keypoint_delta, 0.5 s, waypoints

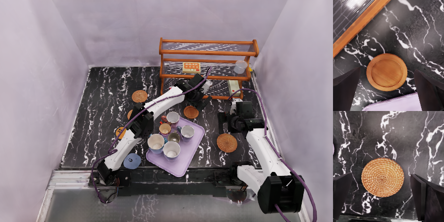R 295 844 413, -4 83 55, 100 0 8, 90. L 141 875 582, 40 83 38, 69 0 -73, 89. Camera 942, -2 85 52, 100 3 0

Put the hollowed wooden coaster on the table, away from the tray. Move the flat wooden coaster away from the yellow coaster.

R473504529504505484478502502 L444450506490504512483507489
